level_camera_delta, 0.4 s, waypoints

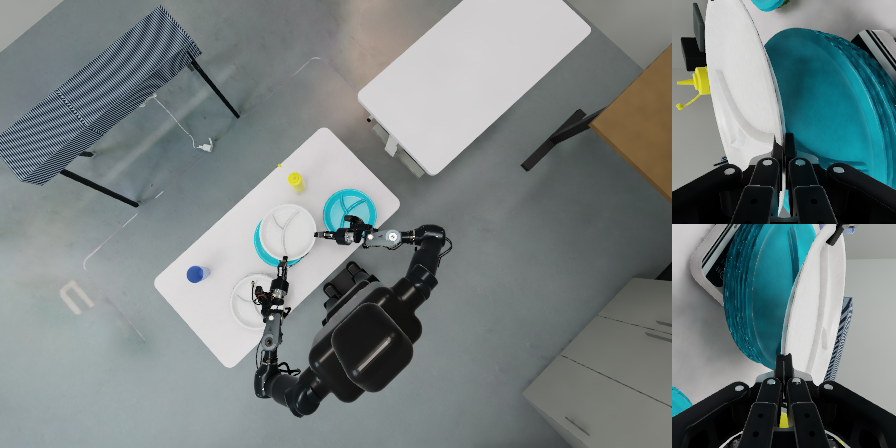R -88 1290 66, -86 50 8, -50 -87 4, 3. L -229 1299 -43, 8 53 84, -5 85 -53, 5. Camera 1461, 0 100 9, 100 0 0

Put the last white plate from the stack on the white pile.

R500501499499500500521 L501501499500501500495
